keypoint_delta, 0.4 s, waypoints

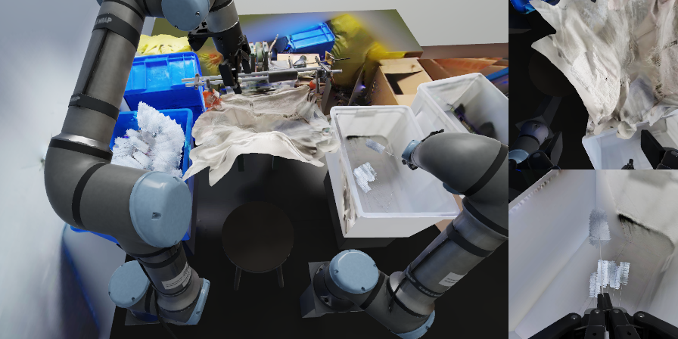R 624 947 664, -33 83 45, 82 1 58, 4. L -34 518 636, 25 97 -7, 29 -1 96, 87. Camera 994, -1 83 55, 100 1 0

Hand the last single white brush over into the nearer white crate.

R480512529544532448537531443 L500500500501501504499500496
